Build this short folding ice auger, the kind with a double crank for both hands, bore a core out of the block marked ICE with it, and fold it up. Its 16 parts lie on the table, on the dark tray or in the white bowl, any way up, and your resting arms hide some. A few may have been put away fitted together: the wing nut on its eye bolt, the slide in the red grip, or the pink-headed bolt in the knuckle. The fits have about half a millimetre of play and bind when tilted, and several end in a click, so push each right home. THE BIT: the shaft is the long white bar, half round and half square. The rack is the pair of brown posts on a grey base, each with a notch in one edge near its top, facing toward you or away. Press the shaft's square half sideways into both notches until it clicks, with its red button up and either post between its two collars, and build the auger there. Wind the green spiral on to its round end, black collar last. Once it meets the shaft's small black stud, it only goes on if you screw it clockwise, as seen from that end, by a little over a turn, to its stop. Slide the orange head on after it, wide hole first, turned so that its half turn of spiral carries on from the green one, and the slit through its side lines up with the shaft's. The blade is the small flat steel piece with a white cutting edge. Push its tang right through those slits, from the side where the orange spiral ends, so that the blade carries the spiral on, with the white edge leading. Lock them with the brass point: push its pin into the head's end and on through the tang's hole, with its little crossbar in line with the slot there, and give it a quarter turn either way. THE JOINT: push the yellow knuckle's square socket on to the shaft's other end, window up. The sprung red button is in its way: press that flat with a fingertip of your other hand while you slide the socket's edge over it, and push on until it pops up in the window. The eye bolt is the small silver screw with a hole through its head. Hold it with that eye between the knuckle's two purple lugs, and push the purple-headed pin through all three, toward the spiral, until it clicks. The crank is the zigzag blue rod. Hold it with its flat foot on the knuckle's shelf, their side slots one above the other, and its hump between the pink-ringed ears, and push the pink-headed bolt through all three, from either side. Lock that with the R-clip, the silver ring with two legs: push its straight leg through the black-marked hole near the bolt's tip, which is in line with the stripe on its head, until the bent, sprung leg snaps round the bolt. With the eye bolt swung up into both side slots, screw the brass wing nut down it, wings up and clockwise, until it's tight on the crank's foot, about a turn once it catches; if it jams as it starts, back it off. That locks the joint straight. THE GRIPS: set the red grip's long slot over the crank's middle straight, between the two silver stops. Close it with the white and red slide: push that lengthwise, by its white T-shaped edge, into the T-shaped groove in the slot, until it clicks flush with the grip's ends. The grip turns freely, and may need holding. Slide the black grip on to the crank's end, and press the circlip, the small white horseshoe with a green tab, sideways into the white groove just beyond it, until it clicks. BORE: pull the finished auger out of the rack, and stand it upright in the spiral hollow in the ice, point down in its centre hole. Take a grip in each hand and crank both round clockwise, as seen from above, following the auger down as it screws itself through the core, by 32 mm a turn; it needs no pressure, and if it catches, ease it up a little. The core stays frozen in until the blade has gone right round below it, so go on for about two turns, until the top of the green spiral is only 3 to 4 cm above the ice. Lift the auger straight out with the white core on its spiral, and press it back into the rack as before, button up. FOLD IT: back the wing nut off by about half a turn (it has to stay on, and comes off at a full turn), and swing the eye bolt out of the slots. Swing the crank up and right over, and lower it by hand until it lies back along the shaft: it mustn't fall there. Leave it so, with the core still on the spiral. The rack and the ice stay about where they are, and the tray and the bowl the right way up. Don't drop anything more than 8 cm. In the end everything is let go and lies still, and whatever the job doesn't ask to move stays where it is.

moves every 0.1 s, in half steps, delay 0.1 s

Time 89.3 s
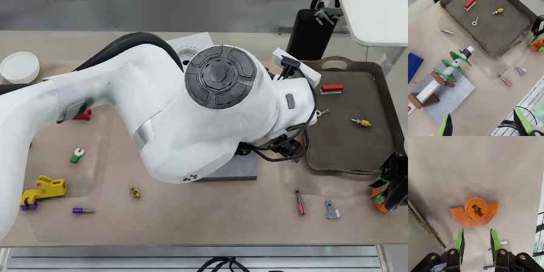C559 R612707330471596494478487403039e602581235 L533645335532590531578494437085e408580257

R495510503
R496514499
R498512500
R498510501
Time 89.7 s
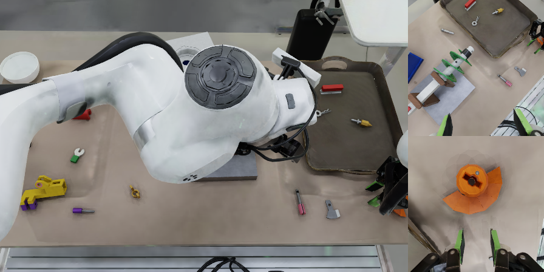C559 R612711330471596494478487403039e602580238 L533645335532590531578494437085e408580257

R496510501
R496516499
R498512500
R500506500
